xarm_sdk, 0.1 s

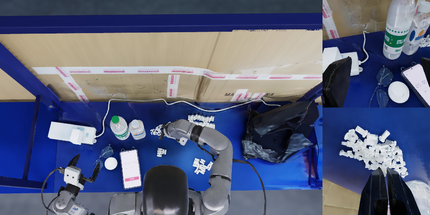R 311 12 21, 25 31 -92, -86 50 -6, 4. L 158 295 160, 90 -31 -29, -32 -95 3, 80. Camera 21 23 1112, 34 0 -94, 0 -100 0
right.set_servo_cartesian([311.3, 12.4, 21.3, -176.0, 23.1, -118.8])
right.set_gripper_position(47)
left.set_servo_cartesian([158.1, 294.7, 160.4, 174.4, -72.9, -13.2])
left.set_gripper_position(850)

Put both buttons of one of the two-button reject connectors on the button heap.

right.set_servo_cartesian([310.9, 13.8, 24.0, -175.8, 23.2, -118.7])
right.set_gripper_position(303)
left.set_servo_cartesian([158.0, 294.7, 160.5, 174.4, -72.9, -13.2])
